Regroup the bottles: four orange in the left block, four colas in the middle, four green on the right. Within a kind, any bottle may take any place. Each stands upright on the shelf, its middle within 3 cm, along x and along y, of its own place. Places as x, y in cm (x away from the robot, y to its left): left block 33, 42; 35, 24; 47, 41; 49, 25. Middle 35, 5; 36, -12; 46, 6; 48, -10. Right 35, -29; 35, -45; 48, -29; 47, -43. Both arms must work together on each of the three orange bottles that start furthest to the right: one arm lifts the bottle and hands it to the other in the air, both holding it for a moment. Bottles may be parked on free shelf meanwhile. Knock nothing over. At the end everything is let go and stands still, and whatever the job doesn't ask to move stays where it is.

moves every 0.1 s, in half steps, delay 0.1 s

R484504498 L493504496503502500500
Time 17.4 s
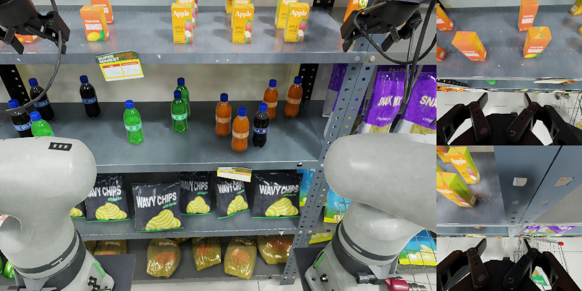C540 R584573427499588548600499504088e575527277 L402573417497587549600501506088e429529268

R469508497503502500500 L486508494503504500500
R445516495507504502500 L472516488508510500500
R438520494508504500500 L463520485511512500500
R431524492508504500500 L459526481513514499500
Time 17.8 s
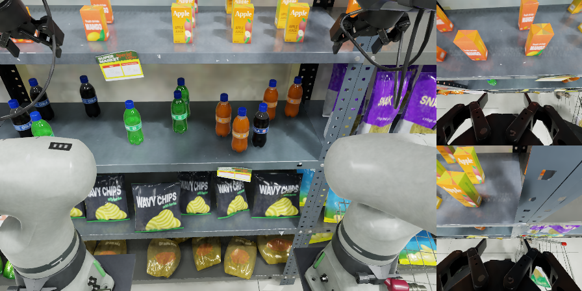C540 R577575427500587550600499502088e575529275 L399575416499585552600501501088e428531266

R431520495508504500500 L458530480511516500500
R431520495508504500500 L455530482513516499500
R432522494507506502500 L454530484514514500500
R431522495507506502500 L455532485514514500500
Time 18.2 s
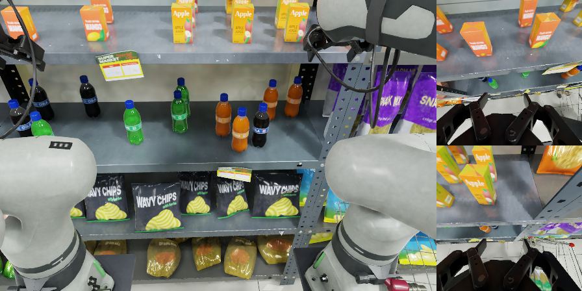C540 R563579425501584555600499499088e576534271 L390581412506581559599500490088e426538261

R431522495508504500500 L458534485513514499500
R431524495508504500500 L459536490514514497500
R434526495508506500500 L458536491514514497500
R434526495508506500500 L460538494516512496500
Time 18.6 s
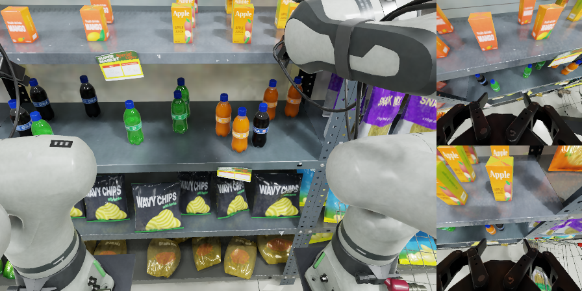C540 R549583424503581559600499496088e576535270 L382587409513574565598500480088e424542258

R432528496508506500500 L460540494516512496500
R434530498510506502500 L465544498516510496500
R435532496511506500500 L467548501516508496500
R438534496511504500500 L472548505516506496500
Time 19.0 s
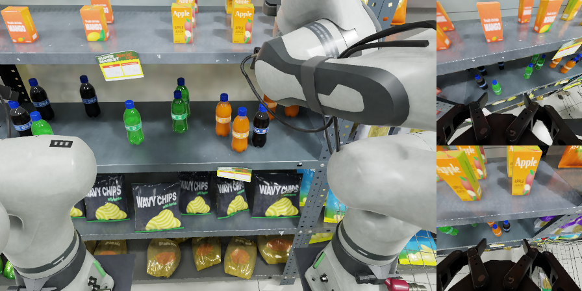C540 R535589423506576564600500492088e575534271 L374596408521566572596500473088e420544257

R436536495511504500500 L474550505516506496500
R441540496513504499500 L477550505517504495500e449520494
R443544496514506497500 L477552505517504495500e446528494
R449546497517506497500 L482548507517502495500
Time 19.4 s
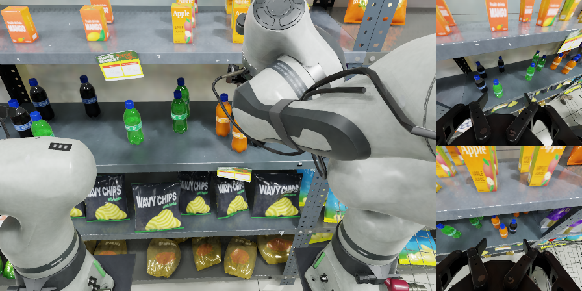C540 R524595422507571570599500490088e571532272 L370604409525558577595500470088e412545257

R449548497518502499500 L483544508517502495500
R452554494521500499500 L486542508516502496500
R458558494521500499500 L487542507514502497500
R466558494521500499500 L487534507513500496500
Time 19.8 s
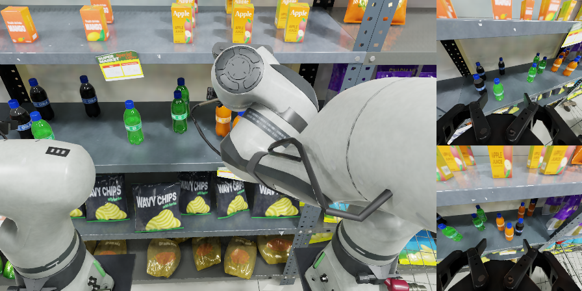C540 R512606420510560579599500488088e560535271 L367615410529547584595499468088e402551256

R469552494521500499500 L490532507511500497500
R473546493521498499500e454572473 L491530506511500497500
R476544493520498497500e464580471 L491530506511500497500
R483540494518498499500 L491526506510500499500
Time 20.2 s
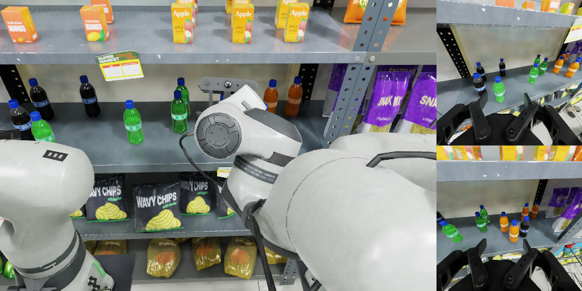C540 R507616419509550586599500489088e551544268 L365621411530540587595499468088e397557256

R483538494516498499500 L493524504509500497500
R484532496514498500500 L494522506507500499500
R487528496513498499500 L494520506507500499500
R489526497513498499500 L494518506507500499500e490542496
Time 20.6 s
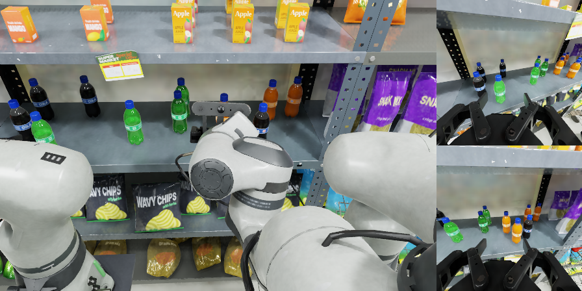C540 R503624417508538592600500491088e547559263 L364626412531534589595500468088e393564255

R490524496511500500500 L496518504506500497500e493540496
R492522497508500500500 L497516503506500497500
R493518498506500500500 L497514503
R496512499 L496508501503500500500
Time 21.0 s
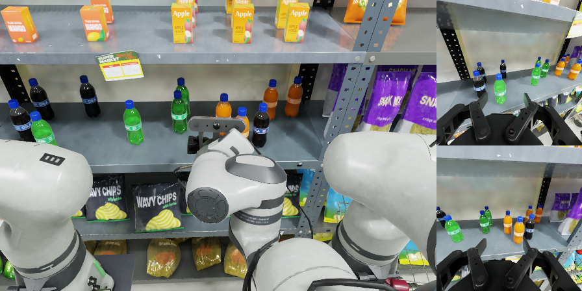C540 R501629416507531595600499492088e547569261 L364629412531530590595499468088e391571254

R497510500506500500500 L497508503
R496512499506500500500e507536493 L497510503504500499500
R496510499 L499508501
R494508497506500500500 L496508501504500499500
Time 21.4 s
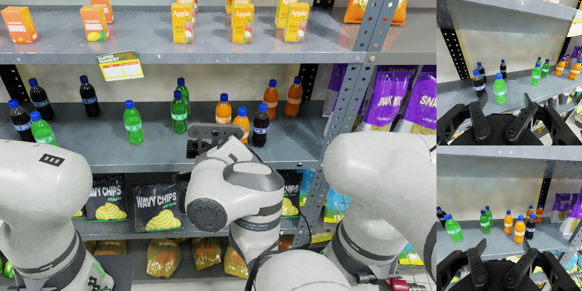C540 R500631416507528596600500493088e548574260 L363631413531528591595499468088e391573254

R496510496 L499510501
R499508499 L499508501
hold
hold
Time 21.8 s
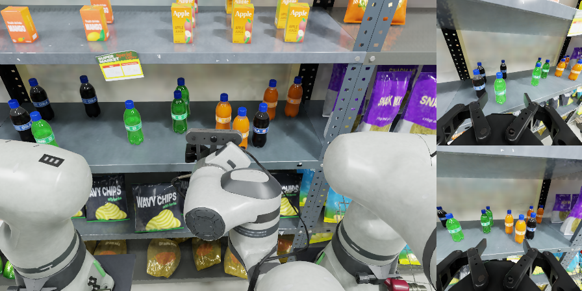C540 R500633416507526596600500493088e549578259 L363632413531526591595499468088e390575254

hold
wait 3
R491500514500498500462 L498500507501500501462
R483500525500498500462 L497500514501500501462
R468500548500498500465 L497500523501500499465
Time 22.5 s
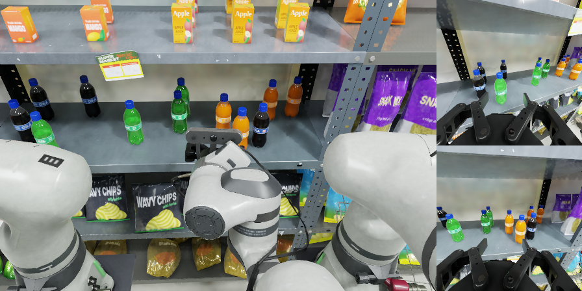C540 R499633416507526596600500493086e548578260 L363632413531526591595500468085e390575254

R458500560500498500475 L497502525501502499475
R453500563500498500484 L495502524501502499484
R455500560500500500494 L494502523501500499494
R455500555 L494502520
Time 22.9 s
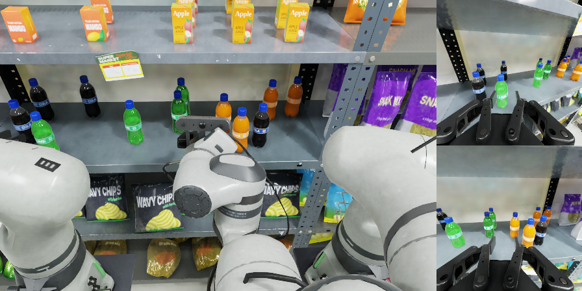C540 R492632428506527596600500494050e530580268 L362632418532525591594500467049e383578257

R455500555 L497500520504500499500
R457502559503500500500 L497502517
R455502560504502499500 L497502517504502499500
R455502555 L497504514
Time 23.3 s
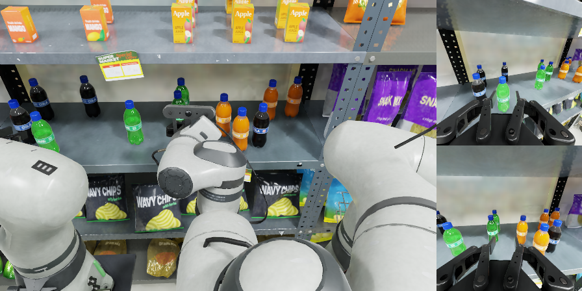C540 R483632439507526596600500493050e518582277 L361632422533523592594500466050e379580260

R458502549504502499500 L496502516503502500500
R466502545 L494502514
R467502543504502499500 L497500514504500499500
R470504538504504499500 L497502511
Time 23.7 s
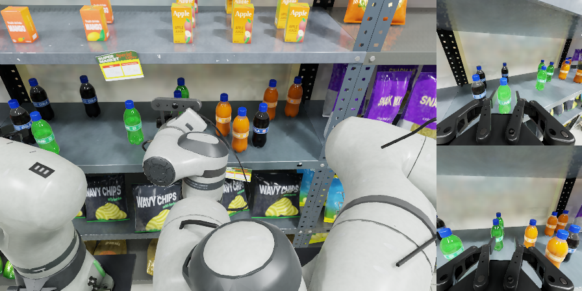C540 R475633449508524597600500492050e510587286 L361632425534522591594500465050e376583262

R473502532506504500500 L497502511504502499500e486502511
R476504527 L497502511e486498511
R480502525504502499500e483508525 L498502510504502499500
R481500527 L497502508
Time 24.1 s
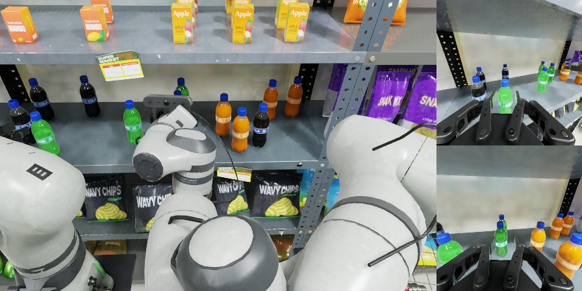C540 R470633456510521597599500490050e507592291 L360633428535520592593500464050e373584263

R480500522503502500500 L496500507e491504506
R490504513 Le491492506
R493504510503502500500 L500502506501502499500
R490502510 L499502504
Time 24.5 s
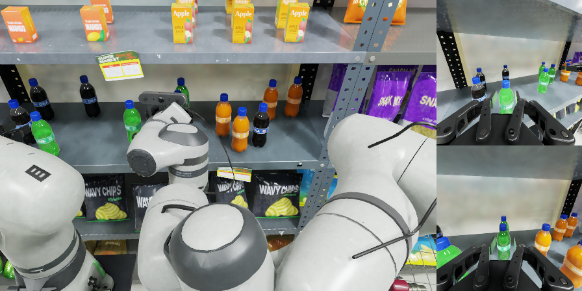C540 R468633459511520597599500489050e504592295 L360632429535518592593500464050e372585265

R489502511e493498513
R490502513501502499500e490492515
R494500511
R491502508 L501502499e494488503
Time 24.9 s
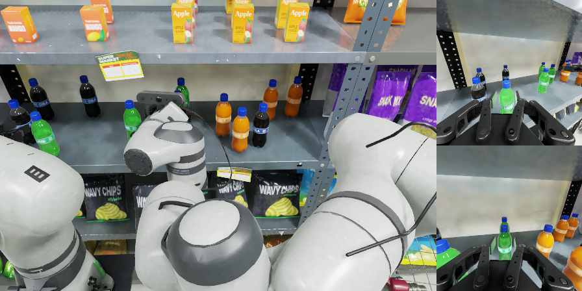C540 R466633461512519597599500488050e503592297 L359633430536518592593500464050e371585265

R493504507503500500500 Le494484503
R493504510
R494502508e494496508
R497502506e494488508
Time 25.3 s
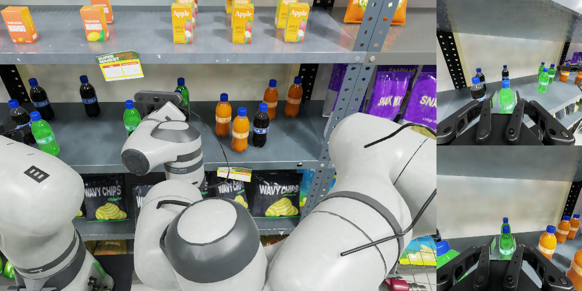C540 R465633463513517598599500487050e502593299 L360633430536518592593500463050e370583266

hold
hold
R500504497
hold
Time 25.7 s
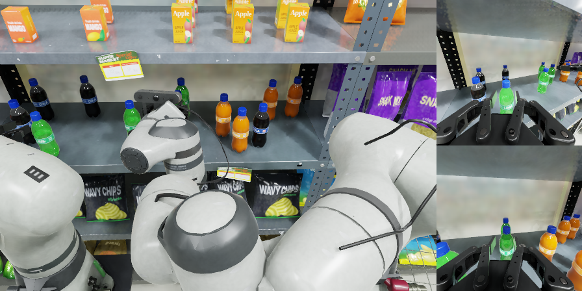C540 R464633463513518598599500487050e502592300 L360633430536518592593500463050e370583266

hold
hold
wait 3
R501502516 L504500513
R502502528 L507500527
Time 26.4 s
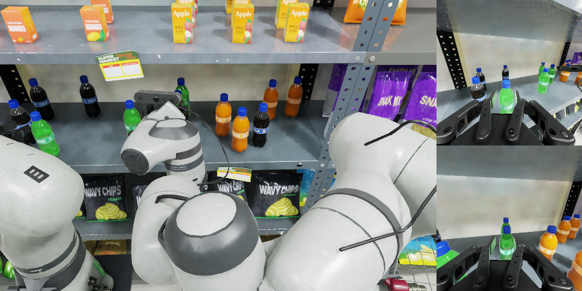C540 R464633463513517598599500487050e502592299 L360633430536518592593500464050e370583266

R502502542 L511500537
R499502542 L508500540
R500500534 L507500533
R500500528e487488530 L507498527
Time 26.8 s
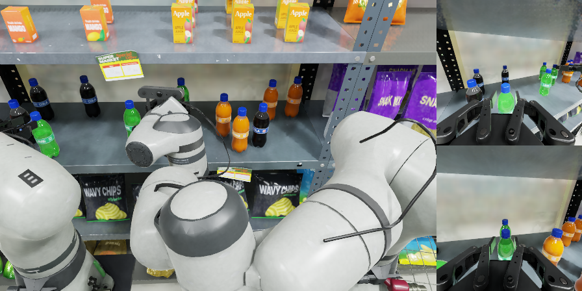C540 R466634470513517598599500487050e499593305 L362633436536518592593500463050e365584270

R501500527e488486528 L507498524
R501500527 L505498523
R498498518 L501498516
R497500511 L501496513
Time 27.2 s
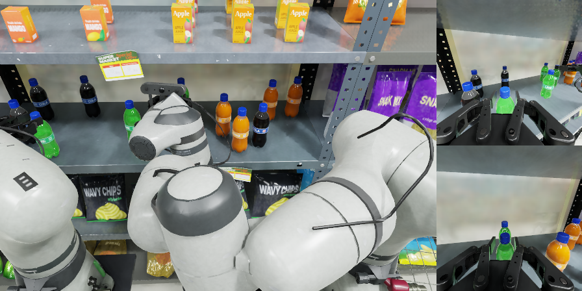C540 R466633475513517598599500487050e497592310 L364633441536518592593500463050e361586275

R498500513 L500496511
R500500517 L503496514
R498500518 L503498514e487494515
R498498516e493486518 L503498514e487492515
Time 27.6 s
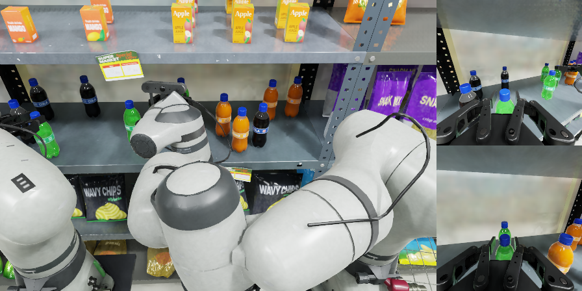C540 R467634477513517598599500487050e496592312 L365633443536518592593500463050e359587277

R500498514e493484515 L503498511
R500498511 L501498507
R497498506 L499498504
L497498500
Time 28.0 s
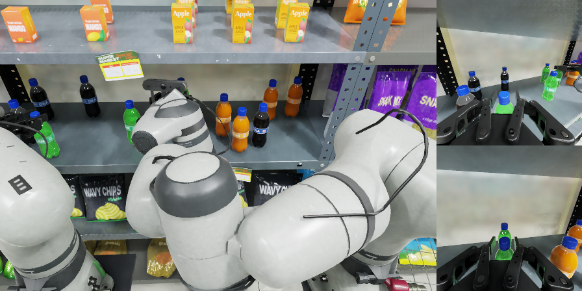C540 R467633480513517598599500487050e495590315 L366633445536518592593500463050e357586279

hold
hold
hold
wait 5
R499500501500502500460 L500498500503500500460
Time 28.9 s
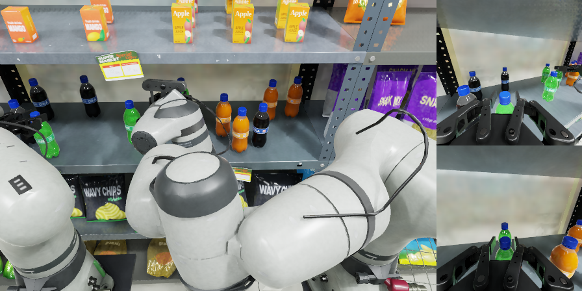C540 R466634480513517598599500487050e495590315 L365633445536518592593500464050e357586279

R499500501500502500460 L500498500503500500460
R499500501500500500460 L500502500500500500460
R503502500500500500463 L500504500499500501463
R503502500500500500473 L501502501499500501472
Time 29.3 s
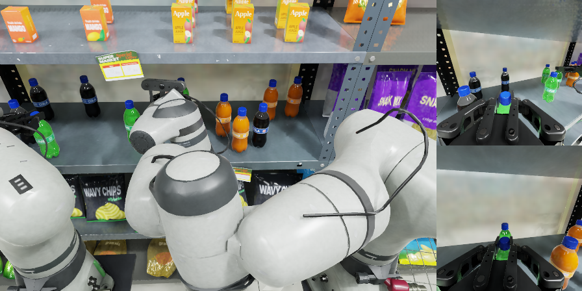C540 R466633480513517598599500487027e495590315 L365633445536517592593500464027e357587279

R500500500500500500474e497488503 L501502501500500500473
R500500500500500500474e497486503 L500502500500500500473
R500502500 L500502500500500500473
R501488499 L501488501
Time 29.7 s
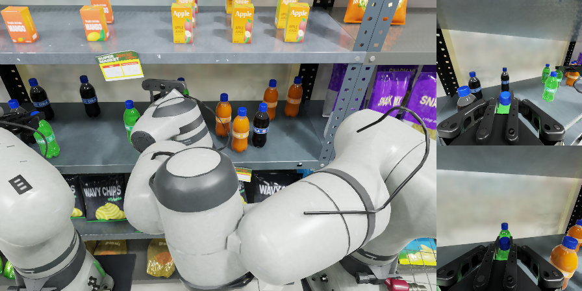C540 R466633480513517598599500487027e495588315 L365633445536517592593500463026e357586279

R503472497 L503476500e499476501
R516464487500510500490 L518466502e499474501
R527462479500516500490 L533464502500498500490
R541472462500526500490 L552472505500494500490
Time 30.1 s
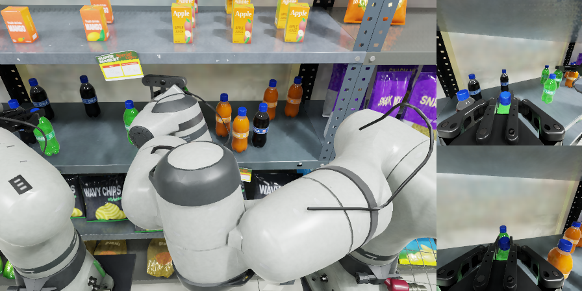C540 R468630480515518597599500485027e495586315 L366630445536517592593500463026e357583279

R551476455501528499490 L559476506503492500490
R559480451501530499490e513444470 L565478506
R553482454500528500490e513450476 L562482506
R554484455501526501490 L561486505
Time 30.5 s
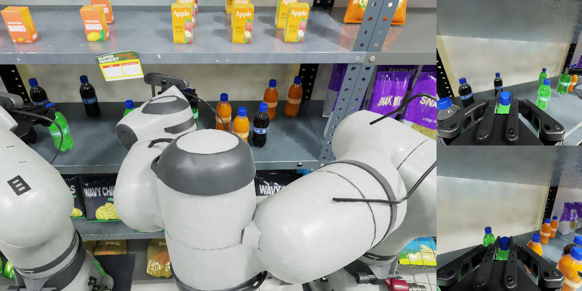C540 R479627470537518591593499463027e497576308 L380626446533517593594500467026e356585281

R553488454503522500490 L565486504
R552492447504518499490 L566490502500502500490
R550490445503516500490 L564490502
R547486445501514501490 L561492499501506501490
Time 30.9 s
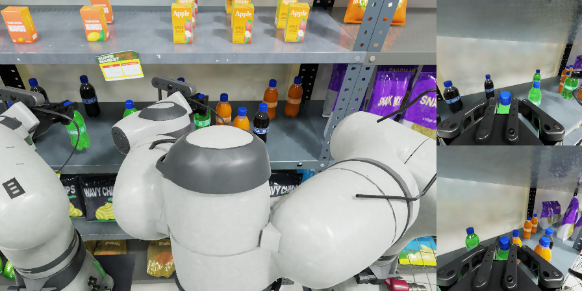C540 R490626460551518584586499449027e500571302 L393624447534518592594500465026e353587285

R546486447500510500490 L565492498503508500490
R545486445501508499490 L564494497503512500490
R543486444504506499490 L561494497503514500490
R546486444504504499490 L564494494501518499490
